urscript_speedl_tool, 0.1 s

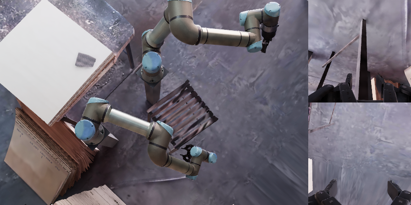R 672 1560 655, 26 93 -25, 51 9 85, 88. L 222 2219 49, -60 79 15, -25 0 -97, 46. Camera 1797, 0 98 20, 100 0 0

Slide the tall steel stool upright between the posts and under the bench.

speedl(in_tool([0.000, 0.000, 0.000, 0.00, 0.00, 0.00]), a=5) # right
rq_move(0) # right
speedl(in_tool([-0.002, -0.015, 0.033, -0.07, -0.06, -0.12]), a=5) # left
rq_move(206) # left
